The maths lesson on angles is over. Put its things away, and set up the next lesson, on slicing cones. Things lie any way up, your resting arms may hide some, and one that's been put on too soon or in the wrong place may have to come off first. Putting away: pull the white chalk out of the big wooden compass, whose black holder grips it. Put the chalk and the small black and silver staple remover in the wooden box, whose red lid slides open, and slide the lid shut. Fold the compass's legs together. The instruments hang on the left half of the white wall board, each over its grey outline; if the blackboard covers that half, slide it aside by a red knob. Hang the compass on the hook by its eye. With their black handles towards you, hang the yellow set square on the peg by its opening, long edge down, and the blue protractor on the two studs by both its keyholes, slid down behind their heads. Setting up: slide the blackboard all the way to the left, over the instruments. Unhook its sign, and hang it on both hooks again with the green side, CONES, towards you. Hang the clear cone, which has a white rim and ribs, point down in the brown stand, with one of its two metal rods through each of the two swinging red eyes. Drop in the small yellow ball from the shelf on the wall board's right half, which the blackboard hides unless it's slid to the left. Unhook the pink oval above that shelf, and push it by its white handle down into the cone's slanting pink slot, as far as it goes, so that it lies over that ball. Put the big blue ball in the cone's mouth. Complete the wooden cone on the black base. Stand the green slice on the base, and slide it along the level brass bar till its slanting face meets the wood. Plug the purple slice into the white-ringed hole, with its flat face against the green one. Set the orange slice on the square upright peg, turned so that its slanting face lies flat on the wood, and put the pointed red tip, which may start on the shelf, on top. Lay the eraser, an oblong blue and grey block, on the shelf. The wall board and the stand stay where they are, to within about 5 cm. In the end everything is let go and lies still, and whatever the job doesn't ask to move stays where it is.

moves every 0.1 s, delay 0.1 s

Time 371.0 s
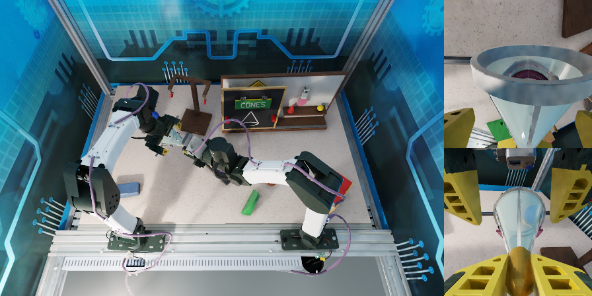C560 R469694367419525553544467583017 L458696373537591516542468585084

R498489495501496503500 L487478488497500502500
R497489494501496503500 L486475491499500501500
R497489494501496503500 L487474492500500501500
R497489494501496503500 L489477496501500501500
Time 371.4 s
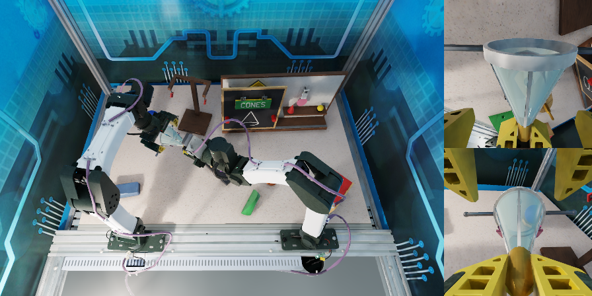C560 R469694367419525553544467583017 L456689372537591517542468585084

R498489495501496503500 L491481499502500500500
R497488494500496504500 L495487500505500499500
R496488493499495505500 L498489502509499498500
R502481493497494509500 L502483497518500496500
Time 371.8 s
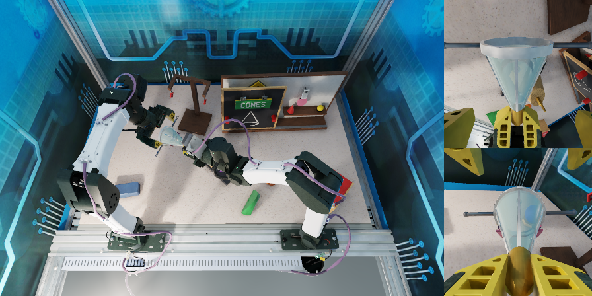C560 R469694367419525553544468584017 L455683373538590520542464583084

R509474493495492512500 L505476491526500494500
R520463497492492519500 L508470486532500492500
R530451500489493525500 L510465488536500490500
R538437500487493531500 L512465491538499490500
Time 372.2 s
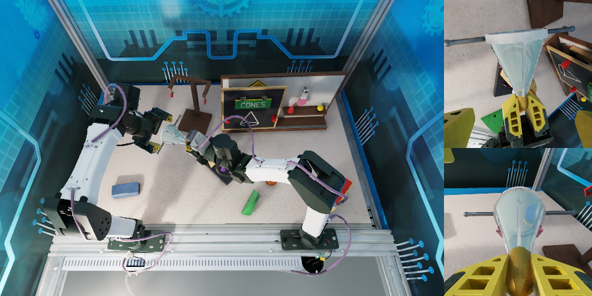C560 R473693369418524551547478586017 L455677367542582539541444572084

R541426499487493536500 L511465494539498490500
R541420490487491538500 L511463495540498489500
R540419482487490538500 L510460495542497489500
R533423471489487535500 L509457495542496488500
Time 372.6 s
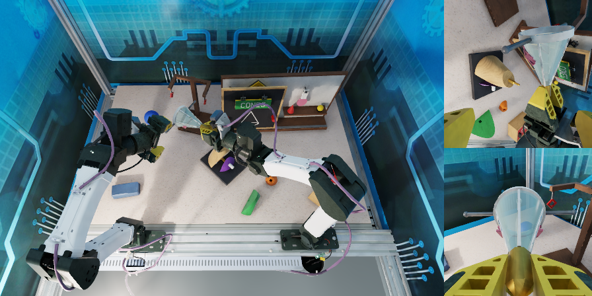C560 R485679375416510553553503585017 L459670360550562560537422550084

R527428465491486533500 L508454494543496487500
R519441462493486527500 L505451494544495486500
R515453462494487522500 L504450492544495486500
R512464466494488519500 L503447489545494485500
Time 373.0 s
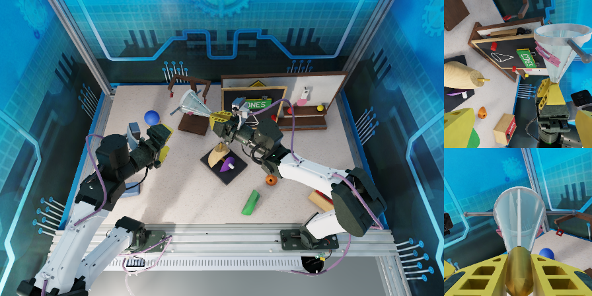C560 R495657371414487549544531584017 L465661353559527576529405512084

R511469469493490517500 L501443486546494483500
R510464462493489519500 L499441483547494482500
R511457454492489521500 L496441480547493481500
R509448441494486523500 L496443478546494481500
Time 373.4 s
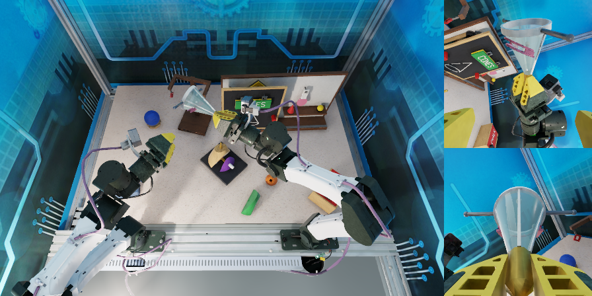C560 R498650367414480547535545582017 L470652347563495577519404478084

R507444435495486524500 L495446476545494481500
R506452440496488521500 L493451475543494481500
R505463447496489517500 L493458475540494481500
R505477463497492511500 L492466478533495483500
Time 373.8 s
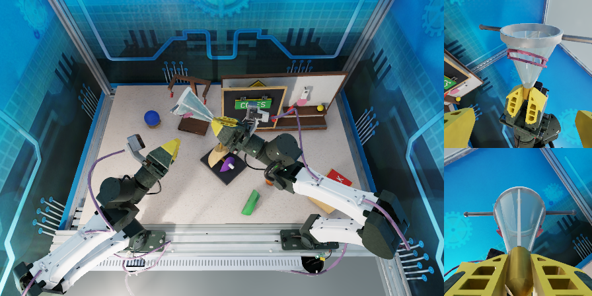C560 R497633348414464536511556582017 L475641340563457564506420440084

R506486474498495508500 L490471481528495485500
R506492484500497505500 L488475484522495487500
R507494488501498504500 L490481487517496489500
R507494489502498503500 L497482495511497492500
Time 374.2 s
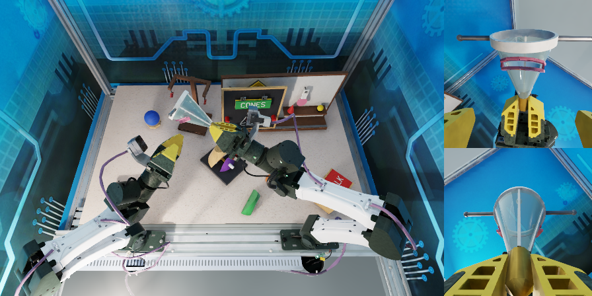C560 R497629342415460534504560580017 L477635337559438553502436423084

R507494489502498503500 L503481502507498494500
R507495489503498503500 L504480504505498495500
R507494488503498503500 L502475501505498494500
R507494488503498503500 L496478496505498493500
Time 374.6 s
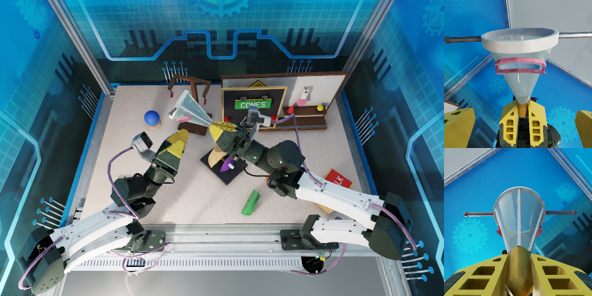C560 R497629343415460535504560580017 L481634340558437551502438421084

R507494488503498503500 L492483495505498494500
R507495488503498503500 L490486496504498494500
R507495488503498502500 L490488497503498494500
R506495489503498502500 L491488497503498494500
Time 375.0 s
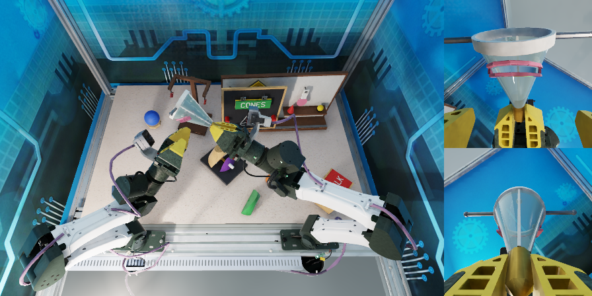C560 R497629342416459535504560580017 L482632340558436550501439420084

R505496491502498502500 L491488497503498494500
R504498491502498502500 L491488497503498495500
R504498491502498501500 L491488497503498495500
R504498491502498501500 L491489497503498495500
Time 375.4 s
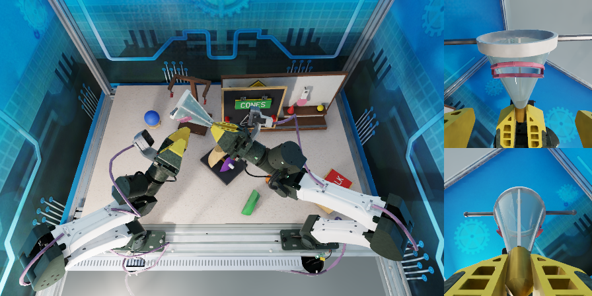C560 R498628342416459535503560580017 L482631339558435549501440420084

R504498492502498501500 L492490497503498495500
R504498492502498501500 L492490497503498495500
R504498492502498501500 L492490497503498495500
R504498492 L491490498503498495500
R504498492502498501500 L491490498503498495500
R503499492 L492491498502498496500
R501500494 L494492498502498496500
R499501496 L494493499501498497500
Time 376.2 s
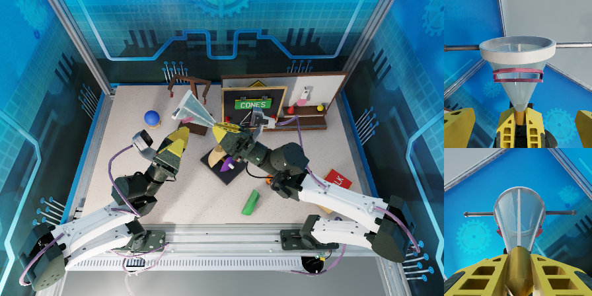C560 R499628341416457534502559580017 L481630339557434549500441419084

R498501497 L494494499501498497500
R498501497 L494494500501498497500
R498501497 L494494500501498497500
R498501497 L494494500501498497500
R498501497 L494494500501498497500
R499501498 L494494500501498497500
R499501499 L494494499501498497500
R499502499 L495494499501498497500
R499502499 L495494499501498497500
R499502499 L494494500501498497500
L494494500501498497500
L494494500501498497500
L495494499501498497500
L495494499501498497500
L494494500501498497500
L494494499501498497500
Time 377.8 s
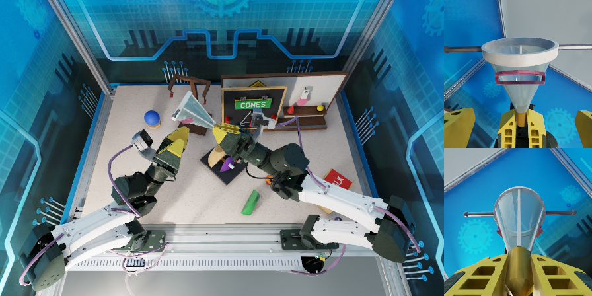C560 R499628340416457533502559581017 L481630339557434548500441419084

L495494499501498497500
L495494499501499497500
L494494499501499497500
L495494499501499497500
L495494500501498497500
L495494499501498496500
L494494500501498496500
L494495500500498497500
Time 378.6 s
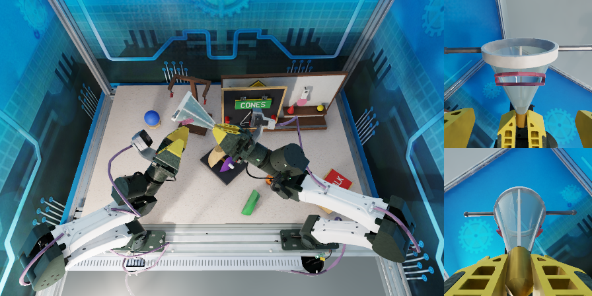C560 R499628340416457533501559581017 L481630339557433548500442419084

L495495500500499497500
L496496501
L496497501
L496497501
L496497501
L496497501
L496497501
L496497501
L496497501
L496497501
L497497500
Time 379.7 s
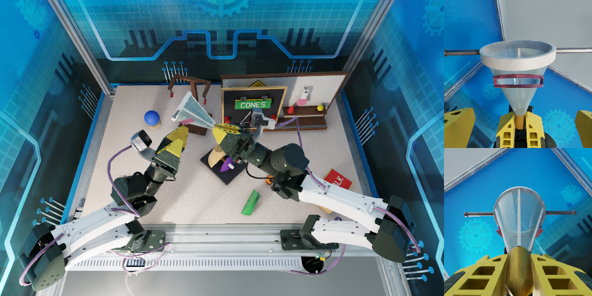C560 R499628340416457533501559581017 L481630339556433548500442418084

L497497500
L501496503
L504494506
L511489511500501498500
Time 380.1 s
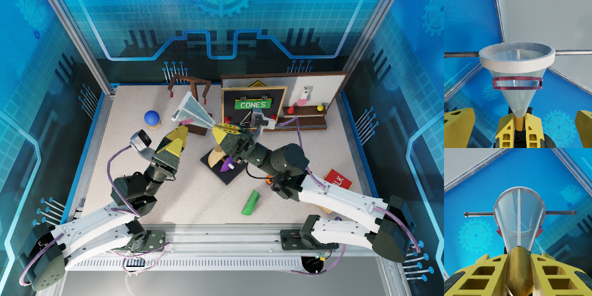C560 R499628340416457533501559581017 L480628339555432548500442418084

L516488515
L514491513
L512489511
L509484509500501497500
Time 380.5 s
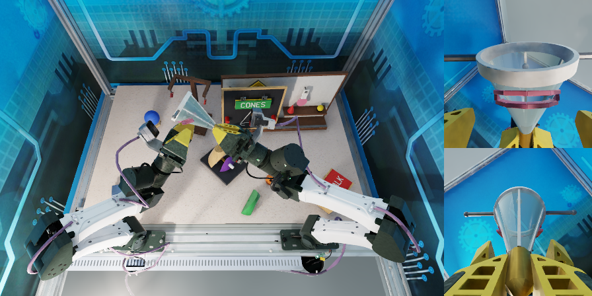C560 R499628340416457533501559581017 L486626344556432548500442419084

L509483509500501497500
L508488508
L507494506499501498500
L506496506
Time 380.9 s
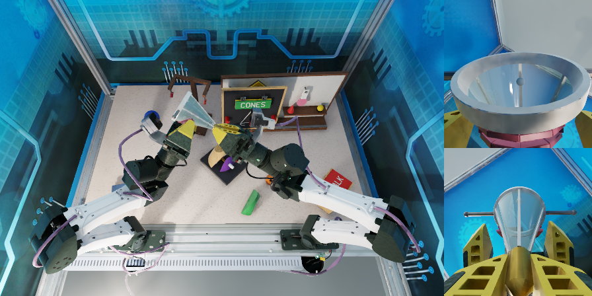C560 R499628340416457533501559581017 L488620346554430547499444417084

L505499505
L502500502
L501500501
hold
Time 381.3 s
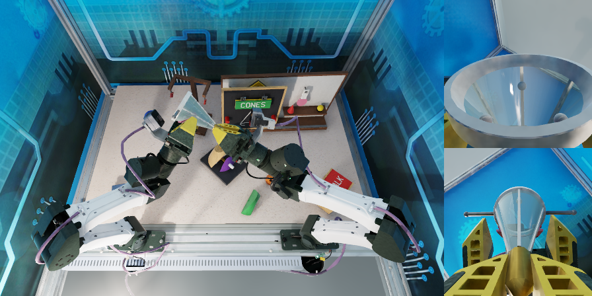C560 R499628340416457533501559581017 L489619347554430547499444417084

hold
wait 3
L501501501
hold
hold
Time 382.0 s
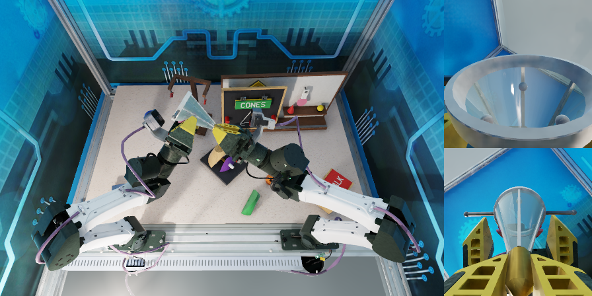C560 R499628340416457533501559581017 L489619348554430547498443418084

hold
L501501500500500500494
L501501500500500500494
L500500500500500500488
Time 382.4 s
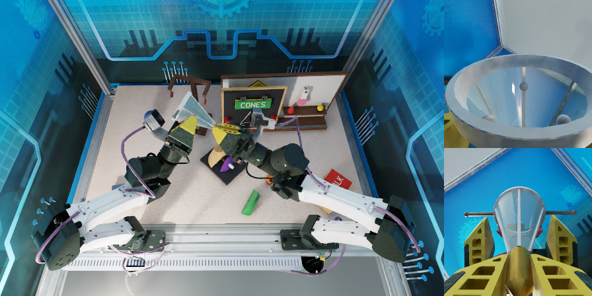C560 R499628340416457533501559581017 L489620348554430548498442418080

L500500499500500500488
L499499499501500500488
L499499499501500500488
L499499499501500500488
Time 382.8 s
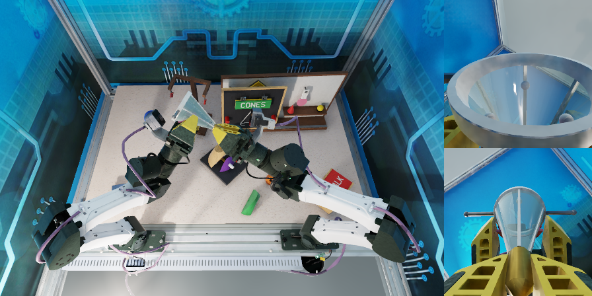C560 R499628340416457533501559581017 L490620348554430548498442418063

L499500499501500500488
L500500500500500500488
L500500500500500500494
L499500500500500500494
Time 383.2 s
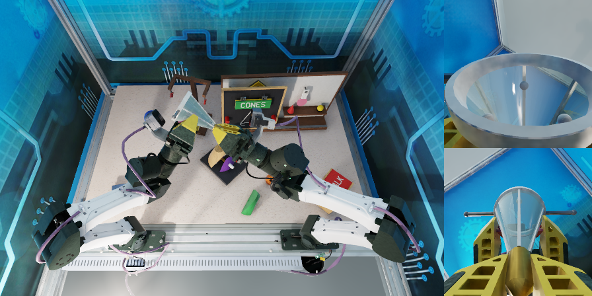C560 R499628340416457533501559581017 L490620348554430548497442418058

L500500500500500500494
L500500500500500500504
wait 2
R500500500500500500524
R500500500500500500524
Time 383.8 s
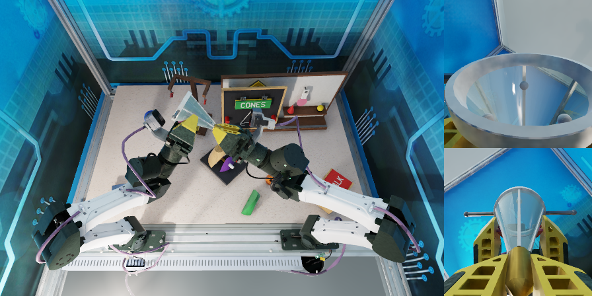C560 R499628340416457533501559581021 L490620348554430548497442418058

R503508499499500498515
R504519500498499495500 L498498498
R512523496497499495500 L498498498
R519522493498499496500 L498498498
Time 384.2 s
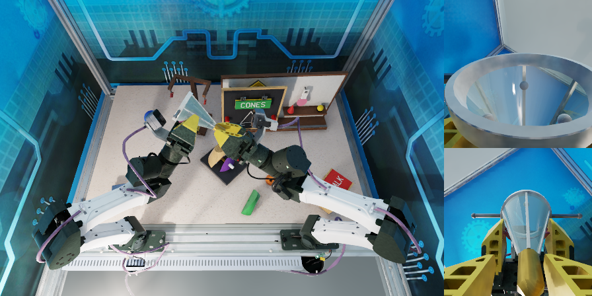C560 R500628339417455532500558582040 L490620348554431548498442419058

R525518491 L498499499501499500500
R527517492498500499500 L499500500
R519518495497500498500 L496508508499493504500
R511520499496500496500 L494517516497488507500
